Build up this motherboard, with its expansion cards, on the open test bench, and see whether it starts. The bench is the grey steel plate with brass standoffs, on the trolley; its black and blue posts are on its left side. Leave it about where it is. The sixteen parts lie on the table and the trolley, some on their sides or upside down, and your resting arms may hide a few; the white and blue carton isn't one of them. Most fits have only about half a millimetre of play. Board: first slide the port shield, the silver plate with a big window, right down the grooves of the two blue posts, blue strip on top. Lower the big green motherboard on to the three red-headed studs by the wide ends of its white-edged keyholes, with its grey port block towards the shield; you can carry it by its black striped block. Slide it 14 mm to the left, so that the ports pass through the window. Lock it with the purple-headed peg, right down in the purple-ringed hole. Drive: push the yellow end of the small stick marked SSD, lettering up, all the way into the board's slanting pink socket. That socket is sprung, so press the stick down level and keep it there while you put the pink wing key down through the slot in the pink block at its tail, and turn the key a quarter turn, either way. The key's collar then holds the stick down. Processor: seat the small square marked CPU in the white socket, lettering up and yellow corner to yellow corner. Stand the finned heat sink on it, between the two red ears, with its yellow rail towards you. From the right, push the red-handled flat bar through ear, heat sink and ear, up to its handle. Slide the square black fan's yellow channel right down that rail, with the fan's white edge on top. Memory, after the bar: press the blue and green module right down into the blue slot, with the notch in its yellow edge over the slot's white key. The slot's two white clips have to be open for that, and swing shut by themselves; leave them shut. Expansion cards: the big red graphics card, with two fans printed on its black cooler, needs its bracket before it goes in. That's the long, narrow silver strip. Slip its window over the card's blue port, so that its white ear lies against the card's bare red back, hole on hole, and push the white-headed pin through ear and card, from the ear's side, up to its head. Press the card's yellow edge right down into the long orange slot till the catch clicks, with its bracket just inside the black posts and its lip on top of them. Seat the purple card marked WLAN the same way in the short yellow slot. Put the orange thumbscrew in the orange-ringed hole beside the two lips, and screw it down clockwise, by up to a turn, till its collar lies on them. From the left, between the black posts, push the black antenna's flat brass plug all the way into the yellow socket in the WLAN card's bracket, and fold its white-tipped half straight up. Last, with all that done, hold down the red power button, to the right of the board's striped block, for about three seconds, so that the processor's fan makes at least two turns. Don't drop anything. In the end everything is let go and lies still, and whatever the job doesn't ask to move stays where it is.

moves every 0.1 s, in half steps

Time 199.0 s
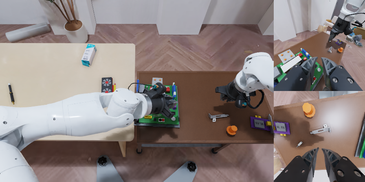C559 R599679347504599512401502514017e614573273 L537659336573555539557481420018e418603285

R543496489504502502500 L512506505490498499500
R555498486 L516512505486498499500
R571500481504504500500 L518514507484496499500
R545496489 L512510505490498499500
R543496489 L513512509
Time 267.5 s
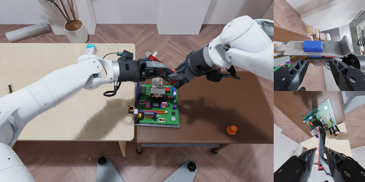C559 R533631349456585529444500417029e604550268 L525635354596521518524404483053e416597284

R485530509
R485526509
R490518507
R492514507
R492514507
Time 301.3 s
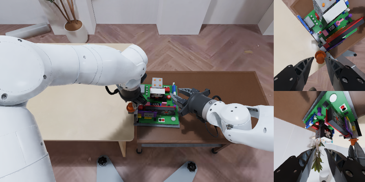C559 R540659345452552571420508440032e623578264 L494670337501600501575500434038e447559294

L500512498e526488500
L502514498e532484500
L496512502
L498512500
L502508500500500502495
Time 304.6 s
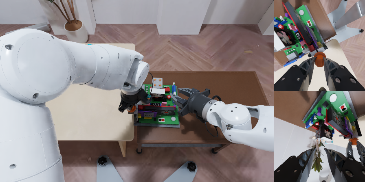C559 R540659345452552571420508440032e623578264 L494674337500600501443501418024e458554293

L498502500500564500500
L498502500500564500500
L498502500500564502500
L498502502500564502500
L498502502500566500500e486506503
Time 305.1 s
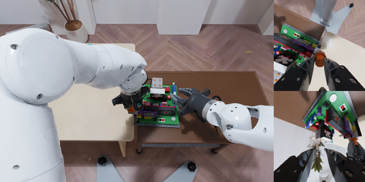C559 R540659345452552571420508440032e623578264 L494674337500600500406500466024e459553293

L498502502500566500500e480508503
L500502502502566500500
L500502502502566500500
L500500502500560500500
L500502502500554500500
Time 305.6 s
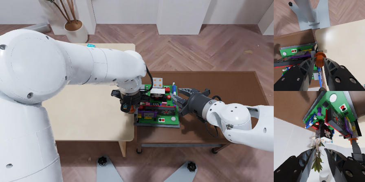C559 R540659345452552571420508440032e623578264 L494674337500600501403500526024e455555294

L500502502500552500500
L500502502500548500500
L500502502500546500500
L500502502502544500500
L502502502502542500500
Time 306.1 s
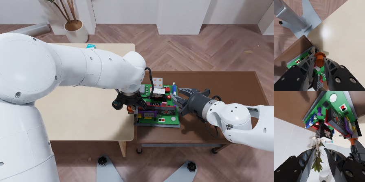C559 R540659345452552571420508440032e623578264 L494675337500600501424500565024e451558294

L502502502500542500500
L502502502500542500500
L502502500500542500500e512494499
L502502500500542500500e524484498
L500500502500544502505
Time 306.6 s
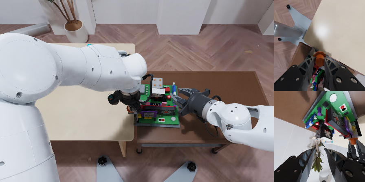C559 R540659345452552571420508440032e623578264 L494675337500600501456499590026e451558295

L498500500500526500500
hold
hold
hold
hold
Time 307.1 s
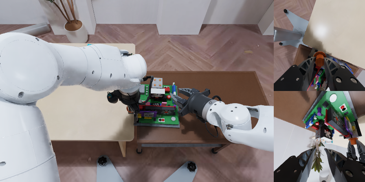C559 R540659345452552571420508440032e623578264 L494675337501600501462499593026e452557294

L500500500500500500514
L500500500500500500514
L500478500500500500509
L500458500e513464481
L500452502504494500500e514456477
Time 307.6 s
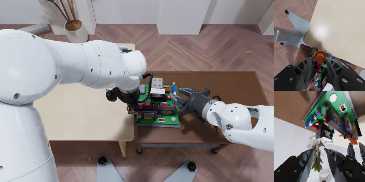C559 R540659345452552571420508440032e623578264 L494670337501600501461499592038e452554292

L496456502506488504500
L480468501510478505500
L470478504514470505500
L450488501514468503489e494468474
L434494502514468503489e492468472
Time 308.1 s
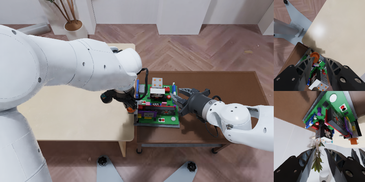C559 R540659345452552571420508440032e623578264 L486664338496599511441488580031e451546286

L450496501508480505494
L454500501506484502500
L442502504510480501500
L432504503510478501500
L434506502508480499500
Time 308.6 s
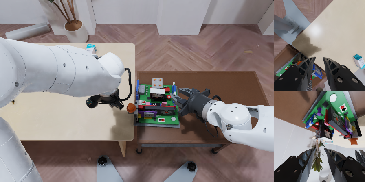C559 R540659345452552571420508440032e623578264 L471665339491598519428481567028e445543282

L430508505508482499500
L428508503510480501500
L458504501506488500500
L460506501504490500500
L442508506508486499500
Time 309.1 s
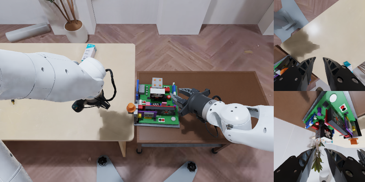C559 R540659345452552571420508440032e623578264 L456666340488596524420476555028e438544279

L426512505510482499500
L456506503506490500500
L458506501504490500500
L444508506508486497500
L428514505510484499500
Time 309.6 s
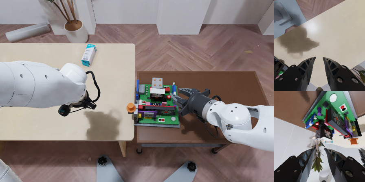C559 R540659345452552571420508440032e623578264 L441669341486595529414474544028e431546277

L456508505506490500500
L456508505504490500500e471514490
L441508510508488497500e465518486
L426514507510484497500
L456506505506490500500
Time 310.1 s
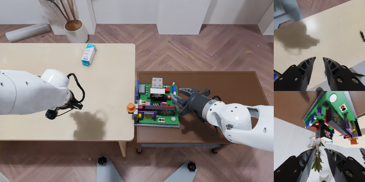C559 R540659345452552571420508440032e623578264 L427672342484593533410472533028e423550274

L456506505506490500500
L441510510508488497500
L424514507510484497500
L454508507506490500500
L454510505506490500500
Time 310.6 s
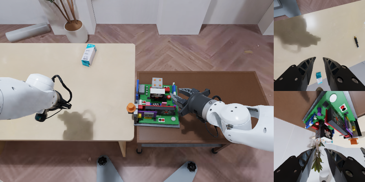C559 R540659345452552571420508440032e623578264 L414674344481591537407472523028e418553271

L441512510508488499500
L426518505508484497500
L456512505506490498500
L454512503506490500500
L440514508510488497500
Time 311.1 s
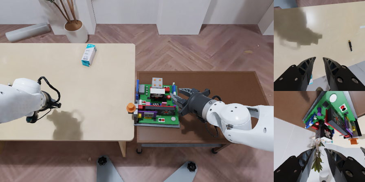C559 R540659345452552571420508440032e623578264 L401677345479589541405472511028e414557270

L424518507510486497500
L452512503506490500500
L454512505506490498500
L442516508510488495500
L424518507510484497500
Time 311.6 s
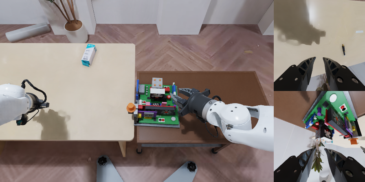C559 R540659345452552571420508440032e623578264 L386681347477586545403475499028e409564268

L454512503506490500500
L456512509508490497500
L443516512512486495500
L424520509512482495500
L454512505508490497500
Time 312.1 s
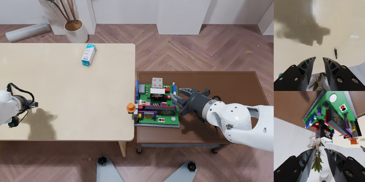C559 R540659345452552571420508440032e623578264 L372685348474583550403478486028e405572267

L454512507510490497500
L445518512514486495500
L428524509514480495500
L431524513516480493500
L439522512516480493500
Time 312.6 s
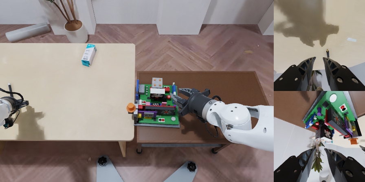C559 R540659345452552571420508440032e623578264 L358689352471578556405486470028e403581267

L446522508514482495500
L470514504508492497500
L476512506508492495500
L477510512514488493500
L476512508512486495500
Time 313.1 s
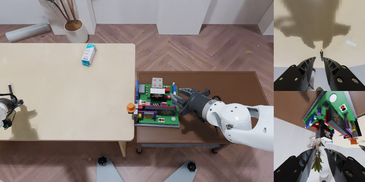C559 R540659345452552571420508440032e623578264 L350693353469573560409495459028e403589269

L482512505508490495500
L489510509506494498500
L491510511504496500500
L495510512504496500500
L495510510504496498500
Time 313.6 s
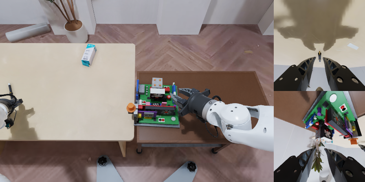C559 R540659345452552571420508440032e623578264 L348696355467571562411499454028e404594271

L495510510504498498500
L496506506
hold
hold
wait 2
L497508510
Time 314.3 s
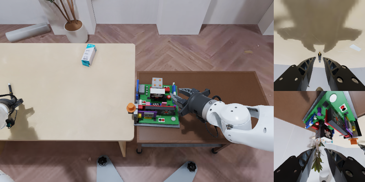C559 R540659345452552571420508440032e623578264 L347697357467571563412500453028e405596272

L493514515
L493516513502500502500
L493514509
L495514508
L495512508
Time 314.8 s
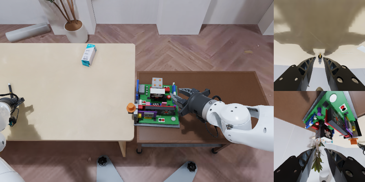C559 R540659345452552571420508440032e623578264 L346700360467570563412500453028e408602275

L496508504
L496508504
L497510508
L496508506
L498504500500500500472
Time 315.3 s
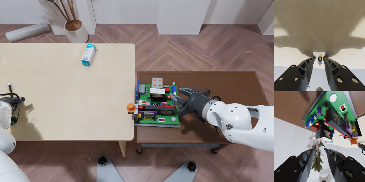C559 R540659345452552571420508440032e623578264 L345702361467570563412500453021e410607276

L498500498500500500472
L500500500500500500485
L500500500500500500489
L500500500500500500489
L500500500500500500489
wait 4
R478482501510502501492 L500480500
R458464505518506505492 L500458500
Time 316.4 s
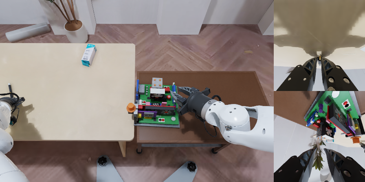C559 R538656347454548575419510443027e622579265 L345700361467570563411500454011e410605276

R438458498520504507495 L502456504501498492490
R436458498520504505500 L506468506503496482490
R438458498520502505500 L504478502505496480490
R436460498522502507500 L506476502505496480490
R434464498522506507500 L510476501502496476490
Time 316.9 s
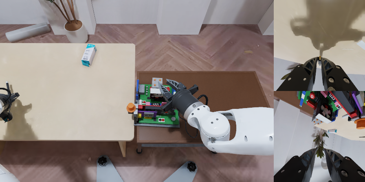C559 R524644348457528586415518451024e614581276 L347694360477574563414515451011e406599273

R429468495520504505500 L514474505504496474490
R425472489520504505500e445536552 L516472505503494478490
R425478489522506505500e437544552 L520472503501494478490
R423484487520504505500 L526472506502494476490
R449492489512502501500 L516482505503496484490
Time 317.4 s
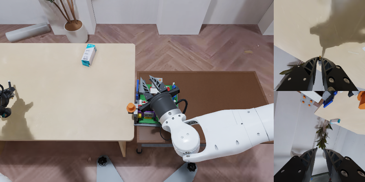C559 R508637346461510592411524460024e599589288 L352688361489577563421532447011e404596271

R449496489512502501500 L522482505501498484490
R437494490520506503500 L532478502499496478490
R421496483522506503500e426576527 L534472504500494476490
R445502488512502501500e462568509 L522480505501496484490
R450504495512506503500 L532478504501496482490
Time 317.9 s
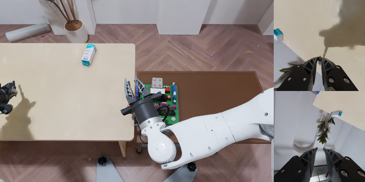C559 R494634345466494594409528469024e585601294 L359684361500578562430544444011e403592268

R440496502524510502500 L548470503498494474490
R434498496520506501500e438578496 L546468505498496476490
R457500513518508501500e461572489 L551466507498496476490
R472498528518510503500 L560466502496494472490e486490471
R478498526514508501500 L553468507496496476490e488494475
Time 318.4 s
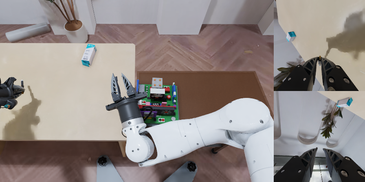C559 R483632348473476593407532482024e572614293 L372677360515579559444556439011e400588263

R482494525506504500500e489536489 L555466508498496476490
R486492531e505538486 L562466504494494474490
R498498534 L560466504494494476490
R501498520 L563464506496496476490
R500500506e509528485 L566464502494496474490
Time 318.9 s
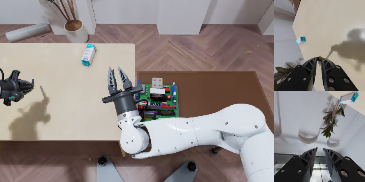C559 R480630353474474593407533483024e571619292 L386670360529578556461563432011e398586259

Re511538481 L566464504492496476490
R506510504 L569464505492496476490
R502506502 L568464503492496476490
L568464501493496478490
Re509532481 L542476503495498486490
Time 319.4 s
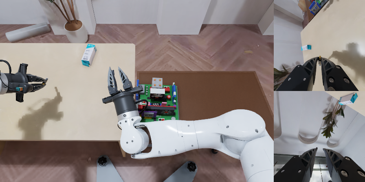C559 R480631353474474593407533483024e573624290 L403662361542575551477563426011e398585257

Re511538477 L544476503495500486490
R508508501 L556474500491496483490e498504494
L570466503491496479490e498506494
L546478501493498486490
Re507532480 L542482499493500486490
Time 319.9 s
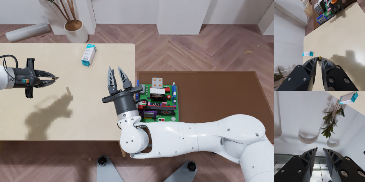C559 R480630354474474593407533483024e574627287 L415656361551572547488560421011e398585257

Re507536478 L558474498489498481490
R504508502 L570468499489498481490
L548476501493500488490
L546476501491500489490
Re503524482 L558472502489496483490
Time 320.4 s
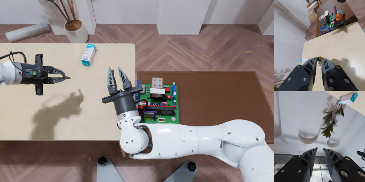C559 R480631353474474593407532483024e574631285 L429650360560568541499553415011e398584258

Re503526480 L570464503489498481490
R504504502 L546478499491500489490
L546476501491500489490
L558472500487498483490
L570466499485498481490e505504514
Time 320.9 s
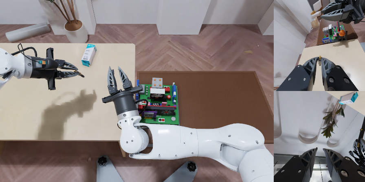C559 R480631354474474593407532483024e575634283 L443643361569563536508542410011e400582261

Re501520484 L542480499491500489490e503508508
Re501522484 L544482499491500487490
R502504500 L556478498485498483490
L568470497483500483490
L568470497481500483490
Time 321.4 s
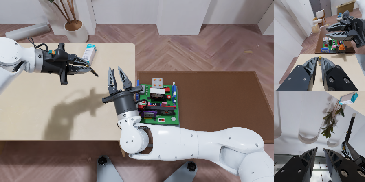C559 R480631354474474593407532483024e575636281 L457636360577556529515529405011e401582265

L568468497481500481490
L562472498483500483490
Re501514488 L550478499485502487490
Re501514488 L542482497485502489490
R502504502 L532484500487500491490e507508514
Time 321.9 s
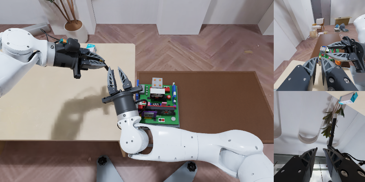C559 R480631354474474593407532483024e575638280 L471630360584549521518512402011e405581270

R500500500 L524488500491500493490e505510510
L522490501493500492490
L518492501494500494490
L514492501494500496490
L512494501496500496490
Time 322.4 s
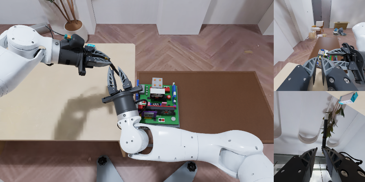C559 R480631354474474593407532483024e575638280 L476627360587546518518505402011e406582272

L514494499496500496490
Re499510490 L514494499494500496490
Re499510490 L512494499
L506496502
hold
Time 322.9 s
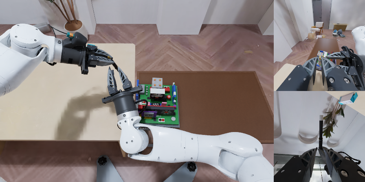C559 R480631354474475593407532483024e575639279 L478626360588545517518502402011e406581273

hold
hold
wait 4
R499496510
R495490520
R497490518
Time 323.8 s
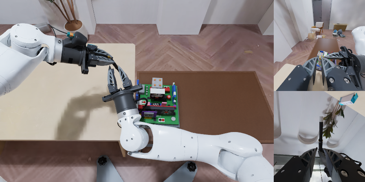C559 R480631356474475593407533483024e574639279 L478626360588545517518502402011e407581273

R495484516
R495486516
R495484518
R495486512
R495488510
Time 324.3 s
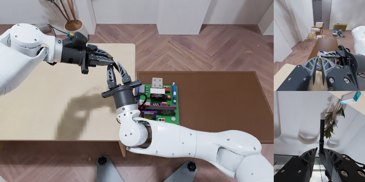C559 R479630359474475593407533483024e573638280 L478626360588545517518502402011e407581273

R495488512
R495488514
R495488514
R497490508502500502476
R498490504502500502476
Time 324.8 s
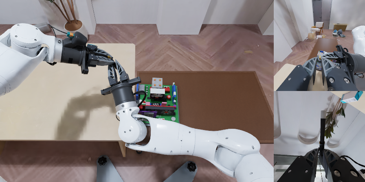C559 R479629361475475593407532484011e572637281 L478626360588545517518502402011e407581273

R496490502502500502489
R496492502502500500489
R496492502502498500489
R498492500
R498494500
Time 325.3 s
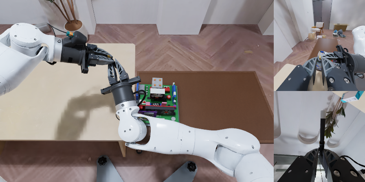C559 R479629362474475593407533483011e572637281 L478626360588544518519502402011e407581273

R498496498 L500502496
R498496498 L500502496
L502504498
L502504498
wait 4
L500500500500500500514
L500500500500500500511
L480490495500500500508
R504508504 L458476497
R504508504 L467496510
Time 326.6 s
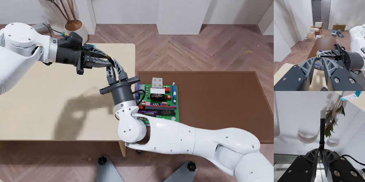C559 R478627361473473593407532483011e572637281 L475625358588545516517501401022e406581272

R506508504 L487522521
R512506497499496508490 L511546521
R518506493499492518490 L522552525
R527510486498486524490 L515532515
R529512482498482528490 L501508510
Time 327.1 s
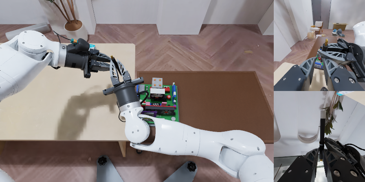C559 R482627359470469590405519475011e577638279 L478634361588545516517501401022e409584276

R535512484496482530490 L493494509
R535514482496480532490 L495494508
R535512482496480532490 L495494508
R535514484494480530490 L495494508
R535512484494478530490 L496494506
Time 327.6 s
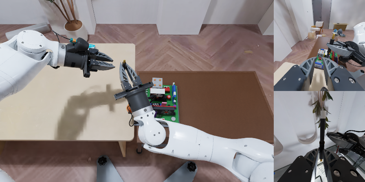C559 R490628355463462585410490457011e586640274 L477634362588545517518502402022e409584276

R535512482494478530490 L498496502
R535512482494478528490
R533510482492478529490
R535512484492478529490
R533510482492476529490e528512466
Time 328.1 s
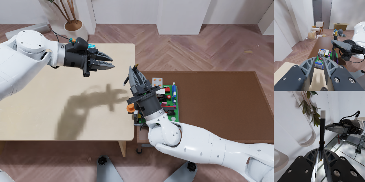C559 R498629351457455578428464440011e595640270 L477634362588545517518502402022e409584276

R531512482492476527490e525518460
R537512484490478529490
R535510484492476527490
R531510482492474525490
R531512484490476525490e513526449
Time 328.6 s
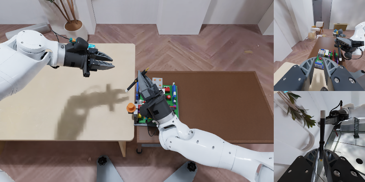C559 R505630346450449571456444429011e600641263 L477634362588545517518502402022e409584276

R533512484490476525490e508534439
R539514487486476527490
R533514488487478523490
R522510493493486513490
R516510493495488508490
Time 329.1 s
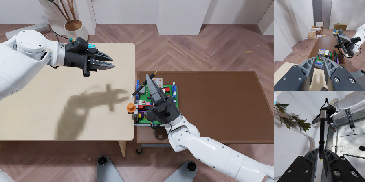C559 R511631343447445565482432428011e603645254 L477634362588545517518502402022e409584276

R515508491493486511490
R518510493493488511490
R514510493495490510490
R514510493493490509490
R514510493493488509490
